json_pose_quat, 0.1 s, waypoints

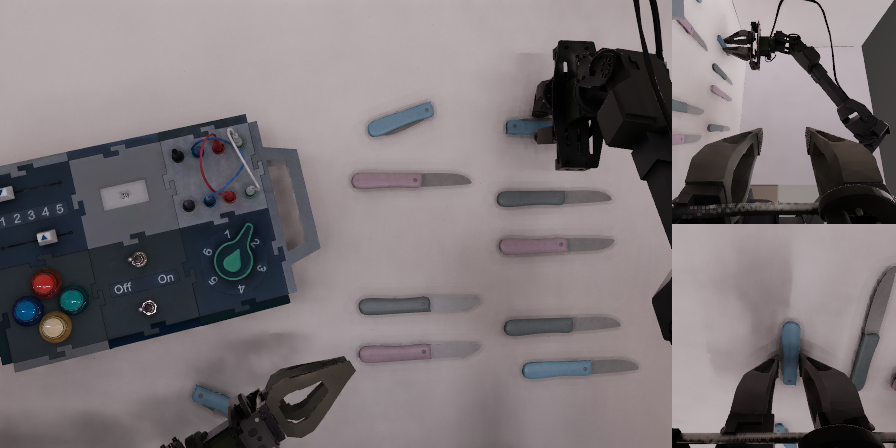R 494 -374 13, -1 1 -100, -100 5 1, 23. L 216 -76 194, 50 -87 0, 0 1 100, 44. Camera 301 -4 844, 8 -11 -99, -4 -99 11
{"right": {"position": [0.494, -0.374, 0.013], "rotation": [0.000, 0.691, -0.723, -0.007], "gripper": 0.023}, "left": {"position": [0.216, -0.076, 0.194], "rotation": [0.685, 0.681, 0.184, 0.180], "gripper": 0.044}}

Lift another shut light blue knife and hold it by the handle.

{"right": {"position": [0.491, -0.364, 0.055], "rotation": [-0.003, 0.695, -0.719, 0.000], "gripper": 0.000}, "left": {"position": [0.216, -0.077, 0.194], "rotation": [0.684, 0.683, 0.184, 0.181]}}
